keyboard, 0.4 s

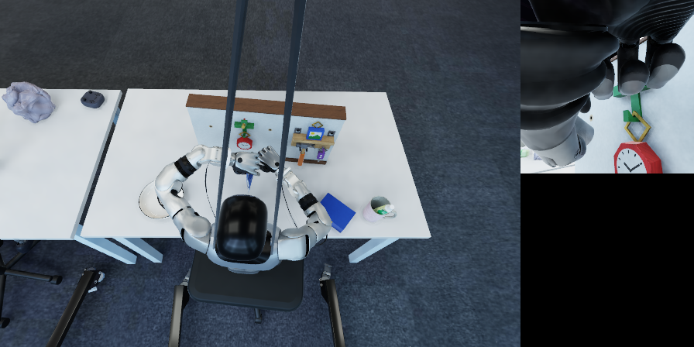R -8 877 546, -83 53 14, -42 -78 46, 29, tips -40 73 130, -38 115 129, -32 75 77, -47 78 73, -57 81 60. L -19 828 459, 6 100 5, 99 -5 -10, 18, tips 15 82 129, 12 113 129, 14 81 76, 29 84 75, 42 84 66. Camera 1057, 2 88 48, 100 -2 0

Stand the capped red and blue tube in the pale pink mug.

R> d1 w1 i1 e2 j4 z4 L> a1 w1 k1 q3 l5 x18
